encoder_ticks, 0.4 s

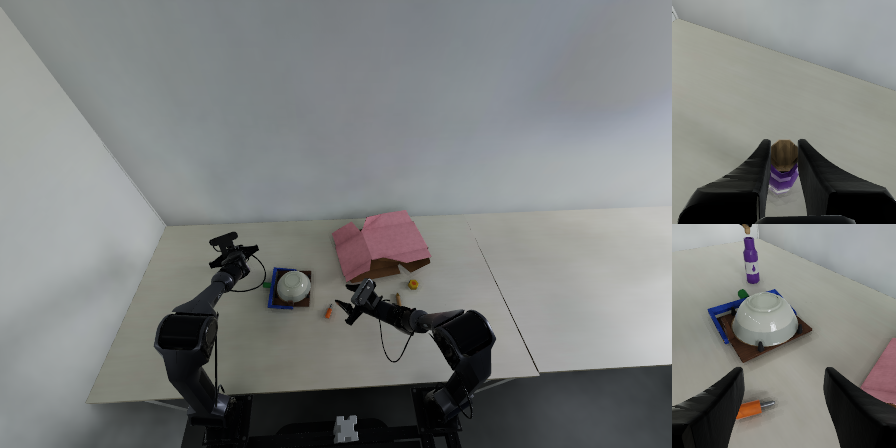R joints 26 101 -28 -39 -50 14, 318 -49 127, 54 74 -40, 81 -59 1, 60. L joints -7 105 -65 68 24 -87, 484 345 160, 69 31 -65, 41 -91 1, 20. Camera -76 10 987, 64 -4 -77, -4 -100 2
2343,3202,1724,1609,1480,2213,60,1974,3238,1303,2821,2320,1056,20

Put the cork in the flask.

2343,3202,1724,1609,1480,2213,59,1973,3244,1304,2838,2316,1031,0
